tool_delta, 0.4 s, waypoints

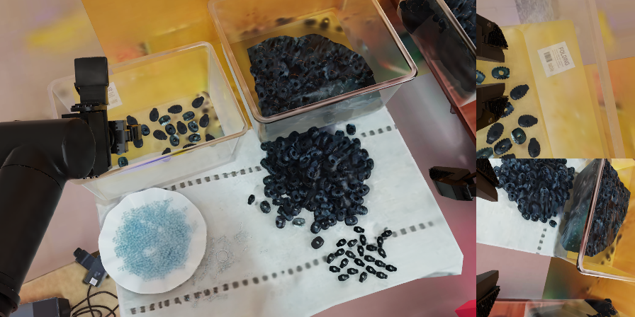R 334 704 299, -28 82 50, 84 -4 54, 82. L -235 850 405, -8 87 48, 100 5 8, 27. Camera 879, 0 92 38, 100 0 0

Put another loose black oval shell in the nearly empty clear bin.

R500500500499500501499 L503502499499501500501
